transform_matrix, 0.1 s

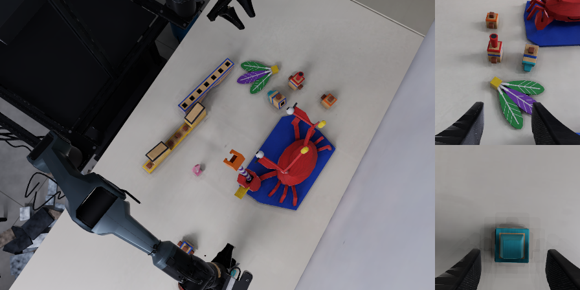R 563 -323 42, 33 4 -94, 10 -99 0, 53. L 232 279 204, 77 -7 -63, -10 -99 -1, 43. Camera 453 -195 964, -12 18 -98, 84 55 0
right matrix: 0.937 0.101 0.333 0.563 0.094 -0.995 0.037 -0.323 0.335 -0.004 -0.942 0.042; gripper: 0.053
left matrix: 0.630 -0.103 0.770 0.232 -0.071 -0.995 -0.075 0.279 0.773 -0.007 -0.634 0.204; gripper: 0.043

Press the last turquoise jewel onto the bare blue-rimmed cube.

right matrix: 0.935 0.107 0.338 0.568 0.099 -0.994 0.039 -0.320 0.340 -0.003 -0.940 0.034; gripper: 0.052
left matrix: 0.630 -0.102 0.770 0.232 -0.070 -0.995 -0.074 0.279 0.773 -0.007 -0.634 0.203; gripper: 0.044
